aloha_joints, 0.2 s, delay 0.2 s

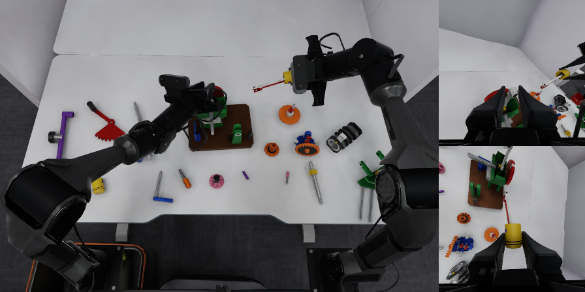R joints 5 106 -95 24 59 -110, 458 -199 233, 40 40 -82, 86 15 49, 32. L joints -31 104 -57 -3 -24 -20, 437 31 207, 81 -49 -32, -37 -86 36, 25. Camera -1 3 849, 39 -1 -92, 1 -100 2
[-0.533, 1.816, -0.991, -0.055, -0.422, -0.352, 0.25, 0.083, 1.849, -1.663, 0.423, 1.021, -1.918, 0.32]

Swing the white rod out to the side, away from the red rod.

[-0.397, 1.804, -0.884, 0.314, -0.571, -0.979, 0.24, 0.188, 1.857, -1.599, 0.389, 0.911, -1.840, 0.00]
